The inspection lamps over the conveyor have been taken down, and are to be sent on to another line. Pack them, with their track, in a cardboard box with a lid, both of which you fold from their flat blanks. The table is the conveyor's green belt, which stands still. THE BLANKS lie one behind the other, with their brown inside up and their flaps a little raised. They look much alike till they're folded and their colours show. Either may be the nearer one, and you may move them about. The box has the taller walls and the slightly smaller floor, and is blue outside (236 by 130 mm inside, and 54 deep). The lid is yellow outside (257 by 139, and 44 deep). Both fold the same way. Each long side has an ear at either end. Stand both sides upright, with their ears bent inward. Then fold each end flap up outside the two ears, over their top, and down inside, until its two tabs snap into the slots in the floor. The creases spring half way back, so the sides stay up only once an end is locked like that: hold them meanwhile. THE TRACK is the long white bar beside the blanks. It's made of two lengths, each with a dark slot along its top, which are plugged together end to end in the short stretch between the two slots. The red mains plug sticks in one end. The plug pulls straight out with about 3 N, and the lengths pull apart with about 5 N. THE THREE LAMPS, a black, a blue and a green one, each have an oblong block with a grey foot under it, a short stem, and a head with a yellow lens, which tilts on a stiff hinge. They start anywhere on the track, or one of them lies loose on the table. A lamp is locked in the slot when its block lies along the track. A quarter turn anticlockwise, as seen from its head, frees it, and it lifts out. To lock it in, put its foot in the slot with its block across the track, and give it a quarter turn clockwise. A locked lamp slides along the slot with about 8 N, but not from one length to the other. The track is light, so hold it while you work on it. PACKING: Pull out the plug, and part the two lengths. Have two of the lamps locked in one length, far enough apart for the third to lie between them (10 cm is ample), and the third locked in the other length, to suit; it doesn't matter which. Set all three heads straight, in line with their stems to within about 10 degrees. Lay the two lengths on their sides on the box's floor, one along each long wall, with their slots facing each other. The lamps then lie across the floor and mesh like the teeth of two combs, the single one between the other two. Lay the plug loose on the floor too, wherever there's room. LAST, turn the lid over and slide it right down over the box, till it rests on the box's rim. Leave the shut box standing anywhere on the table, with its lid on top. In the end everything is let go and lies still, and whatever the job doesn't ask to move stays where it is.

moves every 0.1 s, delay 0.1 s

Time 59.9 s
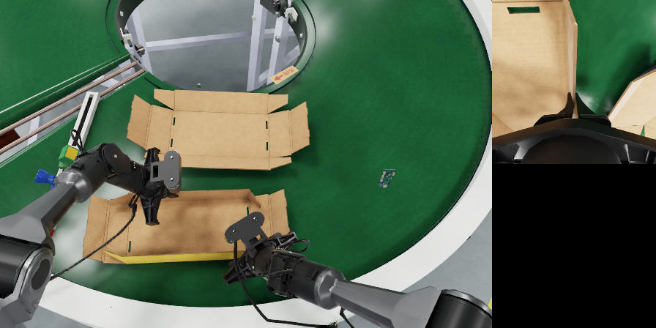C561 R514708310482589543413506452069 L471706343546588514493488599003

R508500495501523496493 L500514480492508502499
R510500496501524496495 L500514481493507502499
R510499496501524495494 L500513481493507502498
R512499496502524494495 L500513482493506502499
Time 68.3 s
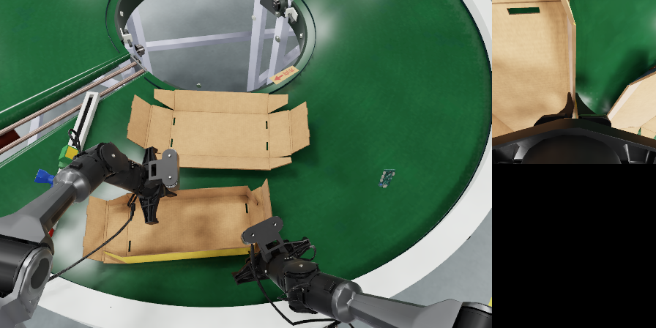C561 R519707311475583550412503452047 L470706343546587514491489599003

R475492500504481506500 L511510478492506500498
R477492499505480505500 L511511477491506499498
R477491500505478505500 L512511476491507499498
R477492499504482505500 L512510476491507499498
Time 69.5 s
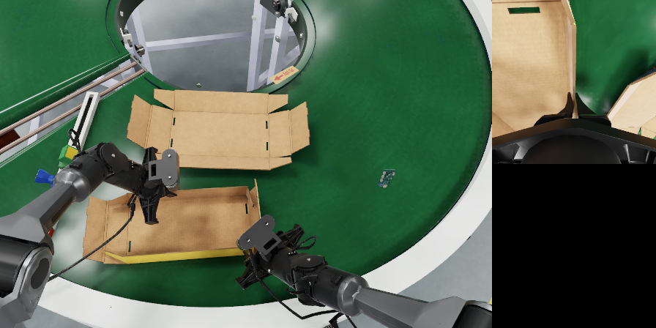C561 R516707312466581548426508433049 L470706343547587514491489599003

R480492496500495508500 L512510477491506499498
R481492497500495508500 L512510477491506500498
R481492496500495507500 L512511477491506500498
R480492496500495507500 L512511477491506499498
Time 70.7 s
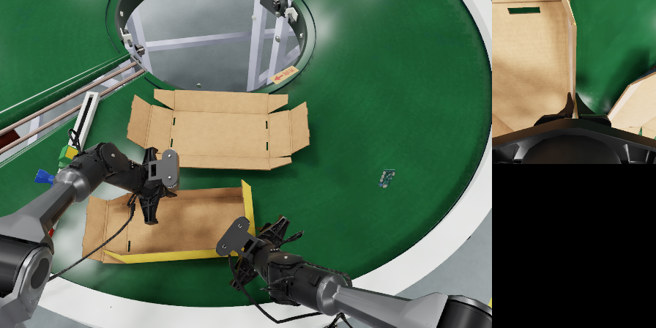C561 R513703314483584552443535426059 L470706343547587514491489599003

R483493500504487486500 L507510485494504501498
R480495500503483489500 L506510485494504501498
R478496500502480491500 L507510485494504500498
R477497500501479493500 L507510486494504500498
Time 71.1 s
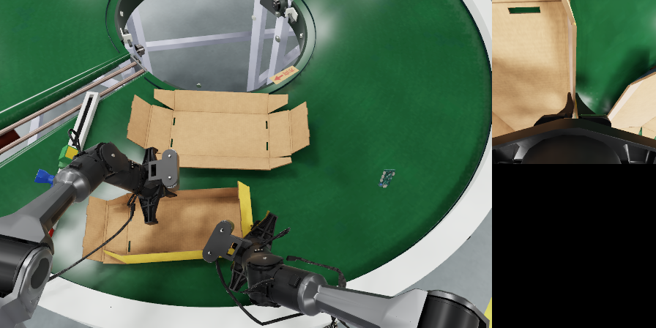C561 R512703315493584553459546422059 L470706343547587514491489599003

R477497499501482496500 L507510486494504501498
R477498499499482497496 L506510487495503501498
R476500499496481496500 L506510488495503501498
R477501499492481495493 L505509490496502501498
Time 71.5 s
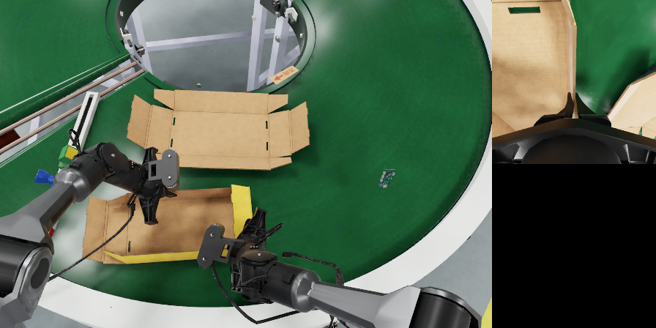C561 R511703315494586550476548416057 L470706343547587514491489599003

R479502499490482495495 L504509492496501501498
R482501499493486499500 L504509492496501501498
R484500499497491502500 L504509492496502501498
R486500499500494504500 L504509492496502501498
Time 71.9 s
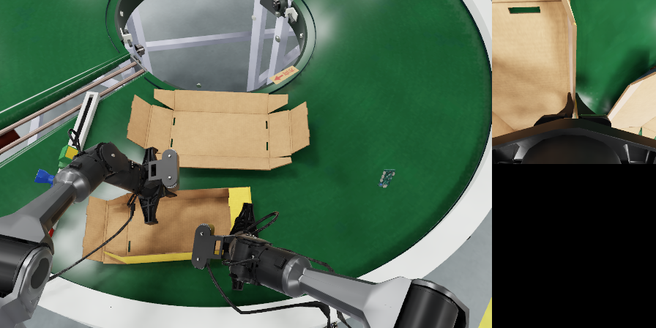C561 R509703315495591541490541409052 L470706343547587514491489599003

R487500499500495504500 L504509492496502501498
R487500499501496504500 L504509491496502501498
R487500499501496504500 L504509491496502501498
R487500499501496505500 L504509492496502501498
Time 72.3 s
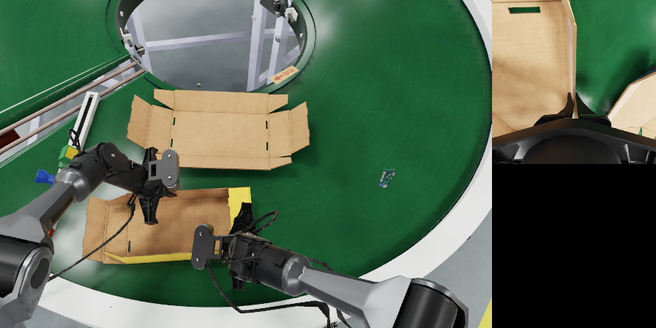C561 R509703315495591541491540409052 L470706343547587514491489599003

R487500499501496505500 L504509491496502501498
R489502498498491501500 L504509493497501501498
R490505496495485498500 L503508495
R492506494492480496509 L503508497498500501498
R495506492491479495509 L502508498498499501498
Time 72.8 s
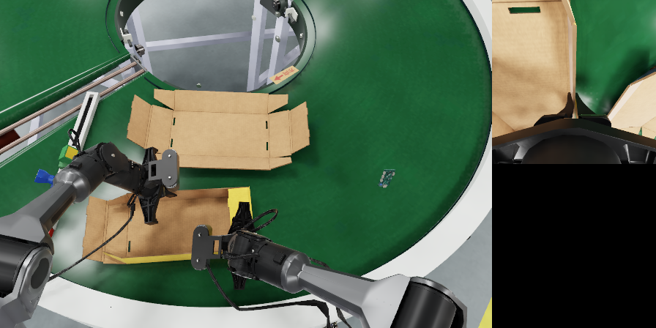C561 R508704314495593536501536407056 L470706343547587514491489599003

R498506491490479494509 L501507500499498501498
R500505490489480494505 L501507501
R502506491492479494506 L501507501
R504508492495478494500 L500508501
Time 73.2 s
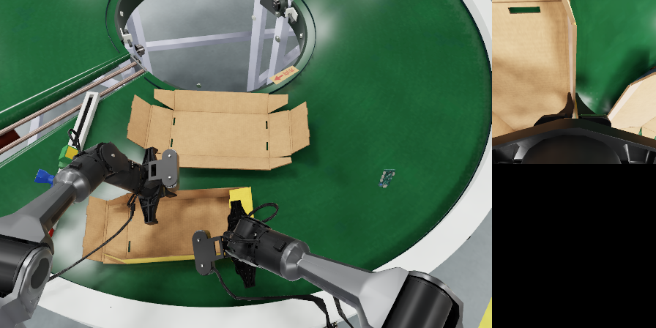C561 R509704313496597525524525406067 L470706343547587514491489599003

R505509494498477495505 L500508501
R506510495499477495500 L499508501500499502498
R508511495499477495505 L499508501
R507510495499477495500 L499508501
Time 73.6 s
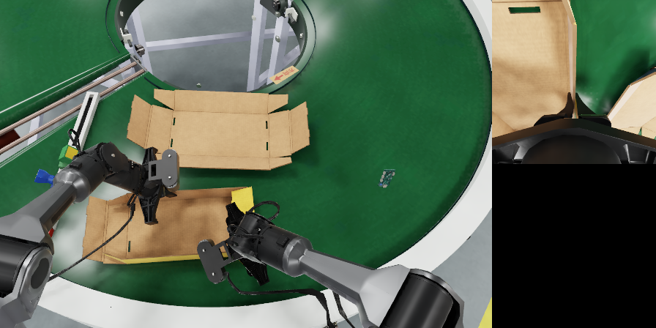C561 R513706313499597523547521414073 L470706343547587514491489599003

R506508497501477495500 L499509500
R504506499502477496500 L499509499
R504506500503477495500 L499508500
R504505501504477495500 L499509500
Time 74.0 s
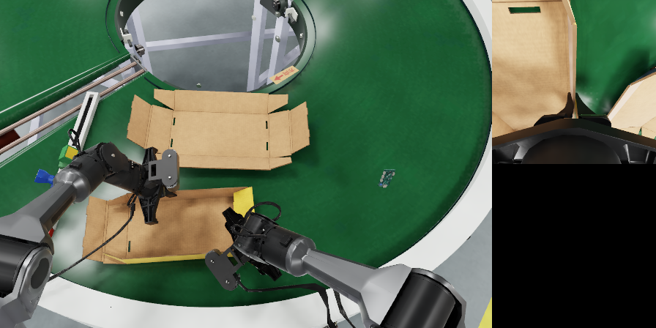C561 R515707314499597524567518428075 L470706343547587514491489599003

R504504502505476495500 L499509500
R504504503505476495500 L499508500
R504503504505476495500 L499509499
R504503504505476495500 L499509500
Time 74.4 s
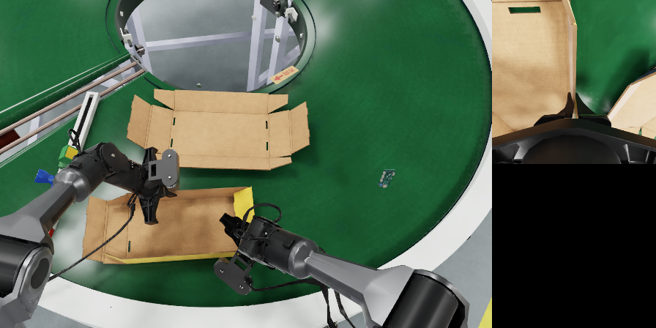C561 R516708316499596528583516447075 L470706343547587514491489599003

R502502505505477495495 L499509500
R500502506505477494495 L499508500
R499501507505477493491 L499508500
R498500507505477493493 L499509500
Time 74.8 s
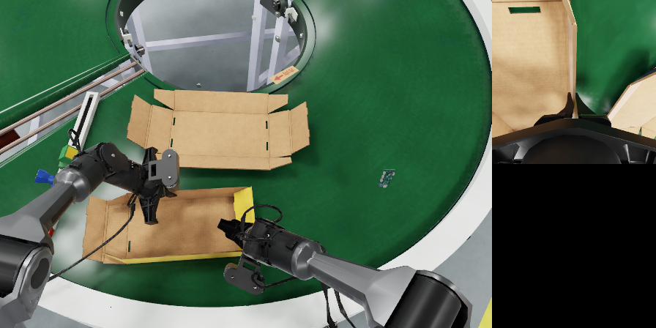C561 R517707318499594533594512468067 L470706343547587514491489599003

R497501507505477492491 L499509500
R496501507505476492494 L499508500
R496501508505476492491 L499508500
R496501508505476491493 L499508500
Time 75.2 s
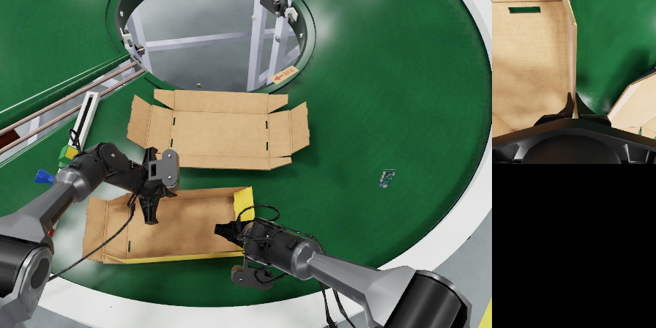C561 R516706321497593537599507491056 L470706343547587514491489599003

R494502506504481494485 L499508500
R491504505503487496487 L500508500
R490505504502491498483 L500508500
R491506503501493499488 L500508500
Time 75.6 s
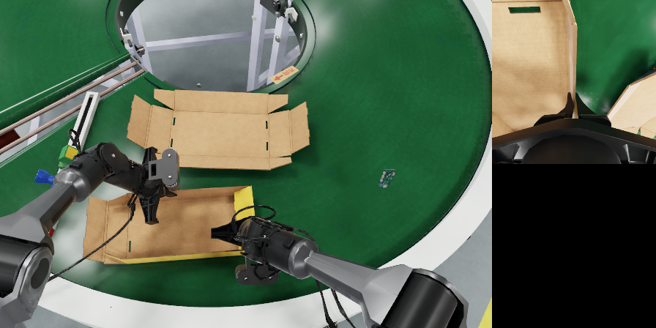C561 R513706323496591540600502505033 L470706343546587514490489599003

R492505502501494499495 L500508500
R493506503501495500494 L500508500
R493507504501495501494 L500508500
R493507505502495502500 L500508500
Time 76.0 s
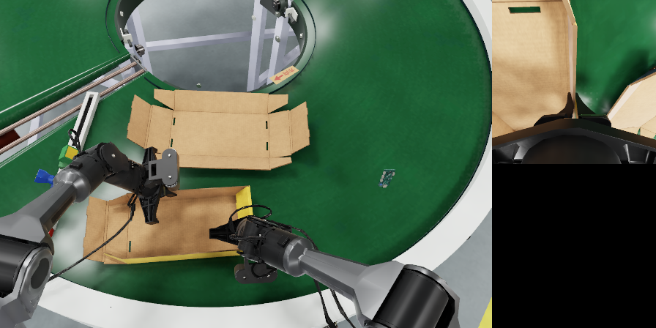C561 R514708324498592540600500506025 L470706343546587514490489599003

R493505503502495502500 L500508500
R492503502502495502500 L500508500
R493502501501496502476 L500508500
R493502500501496503476 L500508500
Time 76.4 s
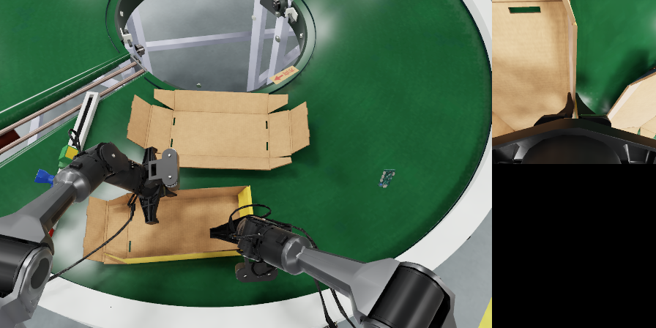C561 R515709325499592540600498506011 L469706344546588514490489599003

R490501500501495503490 L500508499
R488501499501496504493 L501508499
R488501499502497505493 L501508499
R489501499502497505493 L501508499
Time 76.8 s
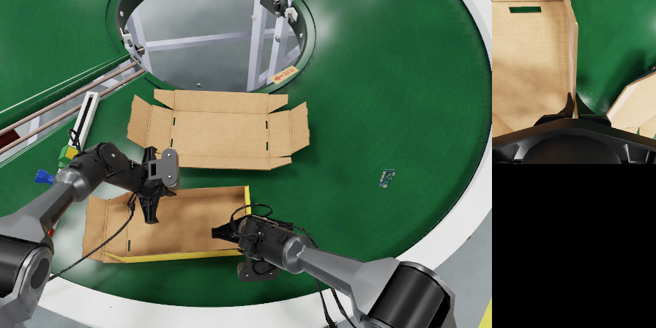C561 R515709325500592540600497508009 L469706344546588515490489599003

R489501499501497501493 L501508499
R489501499502497497493 L501508499
R489500499502497494493 L501508499
R490500500502497492493 L501508498
R492500499501496493492 L503508497
R494501499501495495492 L505508496
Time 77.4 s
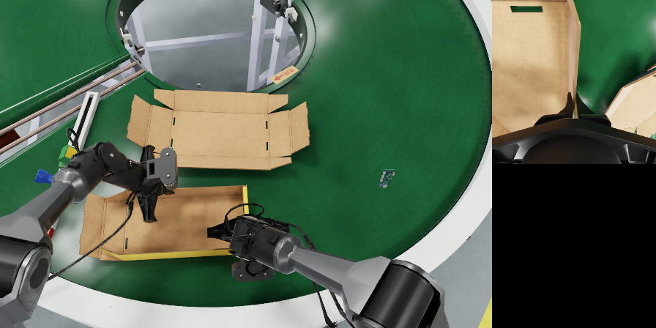C561 R513708325506591541600492504009 L468706345545588516489487599002

R494502499501494504492 L505508495
R493502500501493513492 L505508495
R493502499501493511492 L505508495
R494501499501494508492 L505508495
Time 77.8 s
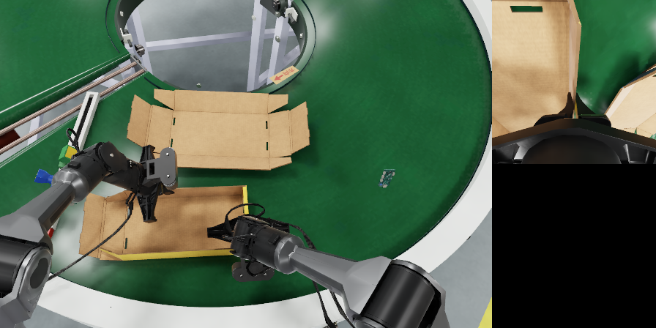C561 R513709325499591541600498506009 L468706345545588516489487599002

R494501499501496504493 L505508495
R494501499501496503493 L505508495
R494501498501496503493 L505508495
R494501498501496503493 L505508495
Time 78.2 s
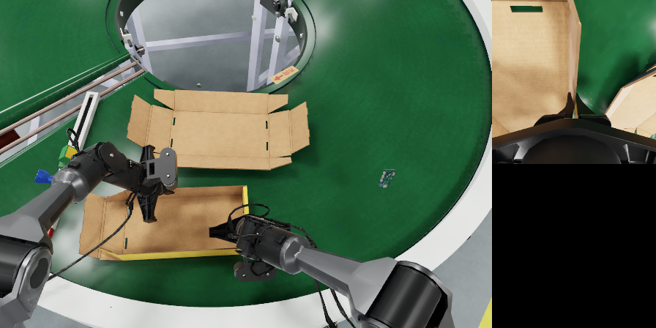C561 R513709325498591541600499506009 L468706345545588516489487599002

R494501499501496503493 L505508495
R494501499501496503493 L505508495
R498506495499497501493 L505499504501499499519
R502510491497498500493 L506491513505497497519
R502509492497497500493 L506491512505497498512
R502509492498497500493 L505489512505497498500
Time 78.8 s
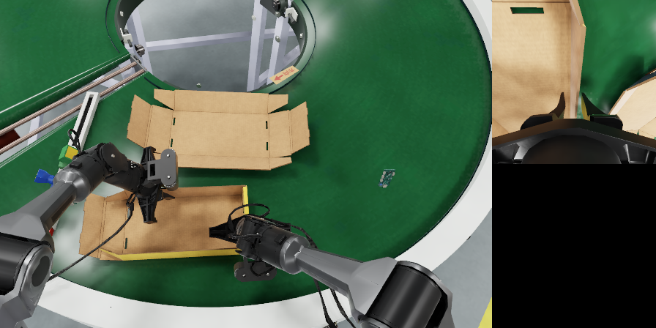C561 R513709325498591541600499506009 L468707344545588515490488599020

R502509492498497500493 L502475511505497497500
R501509492498498500493 L498460511505497497500
R501509492498498500493 L498460511505497497500
R501509492498498500493 L488459509504497498520
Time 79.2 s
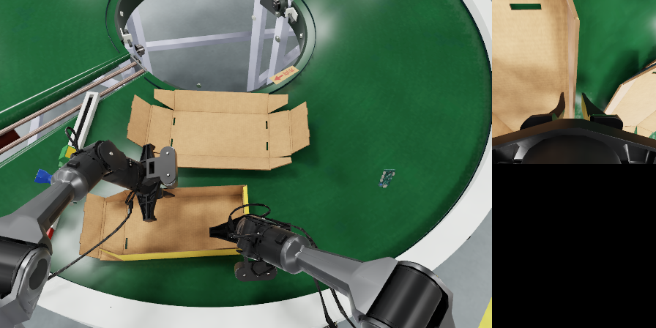C561 R513709326498591541600499507008 L468702345546587517490486599020

R501509492498497500493 L478461506502496499520
R501509492498497500493 L468470504499495500510
R501509492498497499493 L467479504497494500500
R501509492498498500493 L470487504497494500500
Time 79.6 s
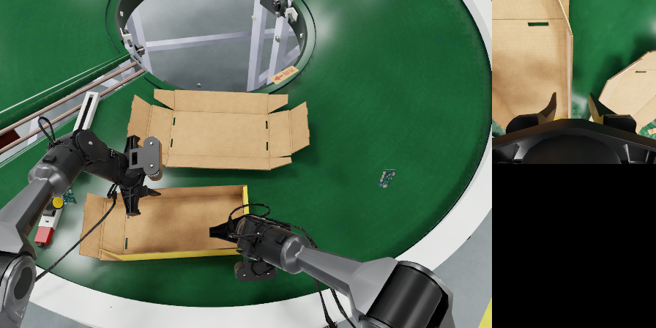C561 R513709326498591541600499507008 L457696343544589513488491599040

R501509492498498500493 L482489506499495499500
R501509492498497500493 L486491506499495499500
R501509492498497500493 L488492507499495499500
R501509492498497500493 L488494506498495499500
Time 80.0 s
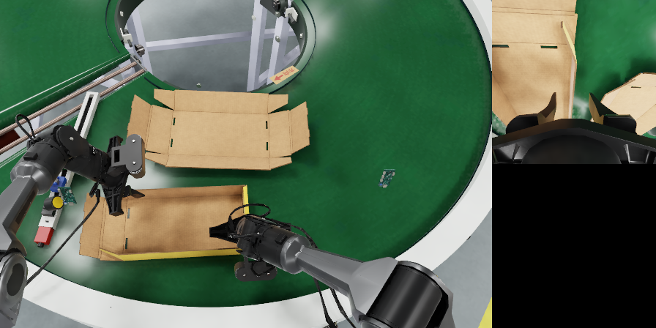C561 R513709326498591541600499507008 L452695342543590511486495599040

R501509492498498500493 L489495507498495499500
R501509492498498500493 L491496507498496499500
R501509492498498500493 L492496507499496499500
R501509492498497499493 L493496506499496499500
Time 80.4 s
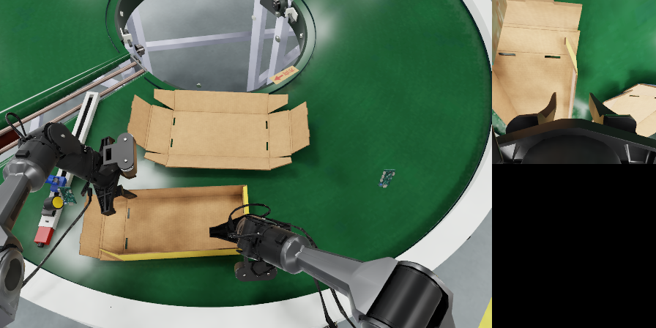C561 R513709326498591541600499507008 L448696342543590508484499599040

R501509492498497499493 L493496506499496499500
R501509492498497500493 L494496506499497499500
R500509492498497500493 L496494507500497499500
R500509492498498500493 L499493507501497499500
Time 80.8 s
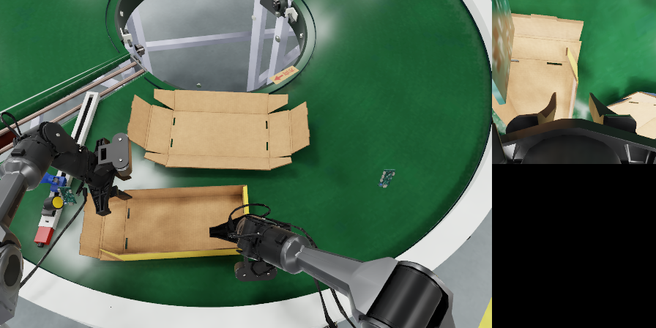C561 R513709326498591541600499507008 L446697342542590506483501598040

R501509492498498500493 L501493507501497499500
R501509492498498500493 L501493507502497499500
R500509492498497500493 L501493507502497499500
R501509492498497500493 L502493507502498499500
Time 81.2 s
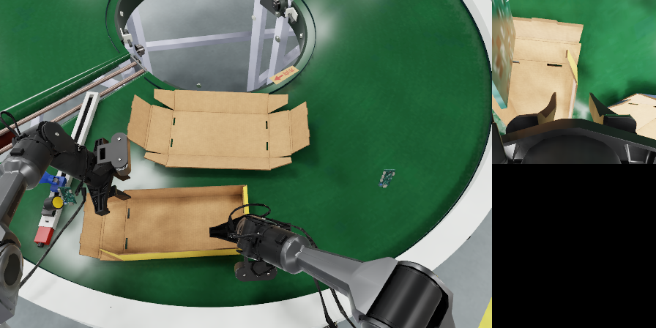C561 R513709326498591541600499507008 L446697342542591506482502598040

R501509492498497500493 L502493507502498499500
R501509492498498500493 L502493507502497499500
R501509492498498500493 L502493507502497498500
R501509492498498499493 L502493507502497498500
R501509492498497499493 L502493507502498499500
R501509492498497500493 L502493507502498499500
R500509492498497500493 L502493507502498498500
R500509492498497500493 L502493507502497498500
R501509492498498500493 L502493507502497498500
R501509492498498500493 L502493507502497498500
R501509492498498500493 L502493507502497498500
R501509492498497500493 L502493507502497498500
R501509492498497500493 L502493507502497498500
R501509492498497499493 L502493507502497498500
R501509492498498500493 L502493506
R501509492498498500493 L502494505
R500509492498497500493 L501496504
R501509492498497500493 L501497503
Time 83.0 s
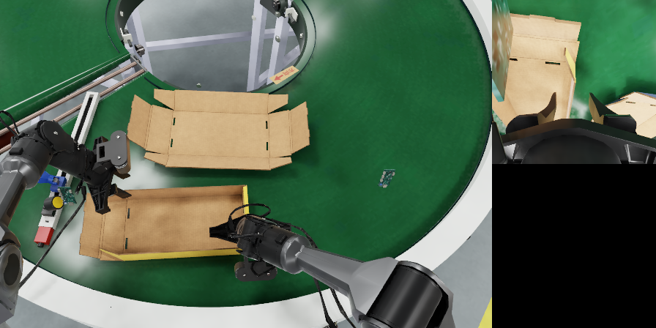C561 R513709326498591541600499507008 L446697343543590507481501598040

R501509492498498500493 L501497503
R501508491498498499493 L496508501500498500500
R501506490498498499493 L492518499500497500500
R500506490498498500493 L485525495498493503505
R500507491498498500493 L481528491496491505505
R500506491 L484522483497488506500
R500506491 L488516474498487507500
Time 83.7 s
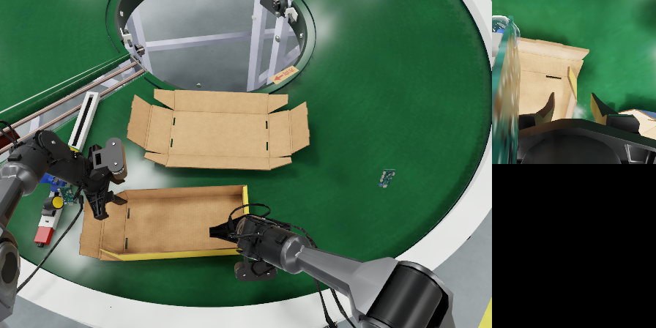C561 R513709326498591541600499507008 L441704340540592508472504596045

R501506491498499500493 L494510467500486506500
R501506492498500501493 L498506465502486505500
R501506491 L497497468503489504500
R500506491498499500493 L493490470502492504500
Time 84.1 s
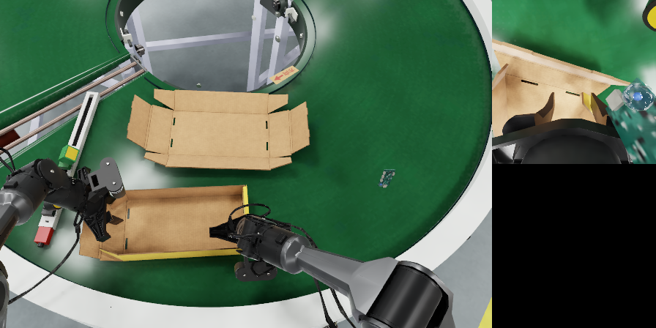C561 R513709326498591541600499507008 L440705328533593515456502590045

R500506491 L490485473502494504495
R500506491498498500493 L488486474502495504495
R500507491498498500493 L491495468501496504495
R500506491498498500493 L493504463501498503500
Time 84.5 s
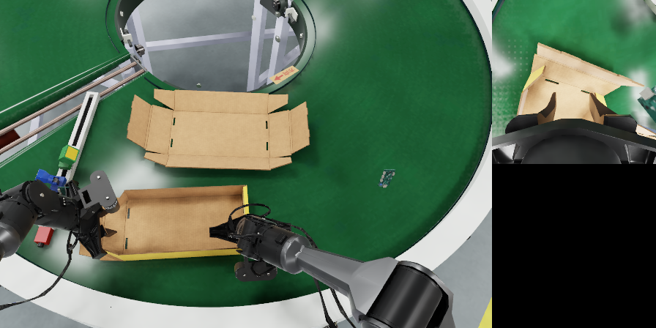C561 R513709326498591541600499507008 L438698319530593521451497587039

R500506491498498500493 L495517466
R500506491498498500493 L496526472
R500507491498497500493 L496525496
R499506490498497499493 L496520515
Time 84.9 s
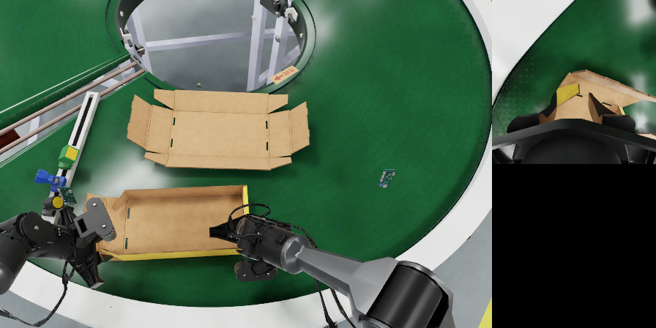C561 R513709325498591541600499507008 L438703309529594520450497587038

R499506491498496499493 L495512531502499502500
R499506491498496499493 L495508540502499502500
R499506491498497499493 L493494532502492499492
R499506492498497499493 L490483520502486496492
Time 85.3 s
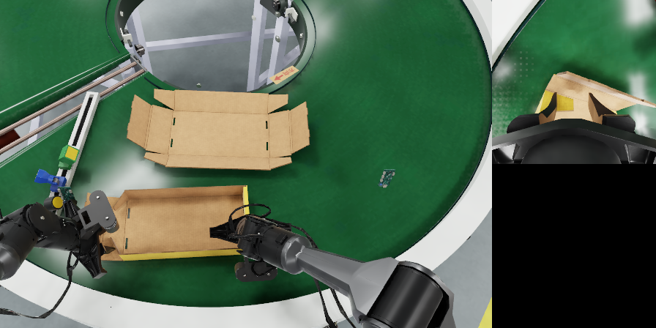C561 R513709325498591541600499507008 L437704317529593522449496586034

R500506492498498500493 L489479508500481494491
R500506492 L490477503498480492495
R500506492 L490485503496480492493
R500506492 L489493505496480491495
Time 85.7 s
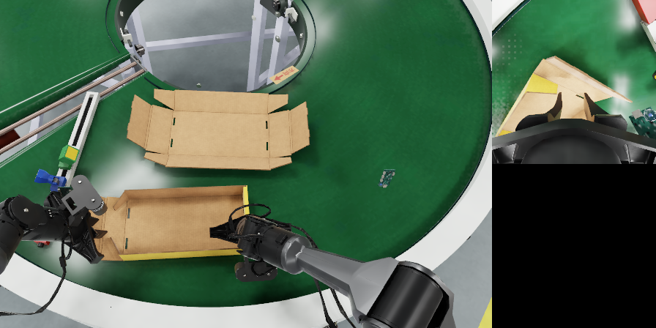C561 R513709325498591541600499507008 L434697319531591528431501572024

R500506492 L488499506496480491494
R500506492 L488500507496479491500
R500506492 L488501506495480491494
R499506493 L489501506494480491495
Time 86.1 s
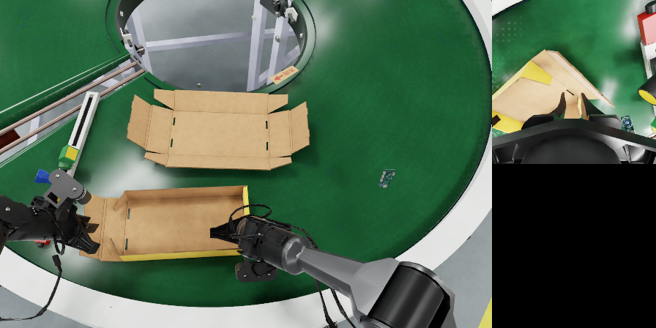C561 R514709325497591541600500507008 L430696320533589532417511555016

R499506493 L489502506494480491494
R499505494 L489502506494480491500
R500505494 L488502507494480491500
R500506494 L488503507494480491500
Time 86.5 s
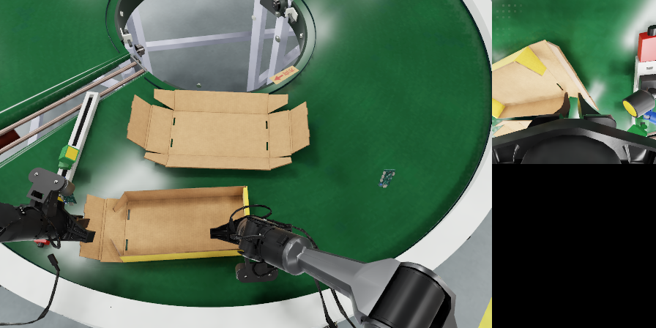C561 R514709325497591541600500507008 L427695321534587536408522534010

R500505495 L489503507494479491500
R500506495 L489503507494479490500
R500506494 L488513504495487489490
R499505494 L487521502495495489490
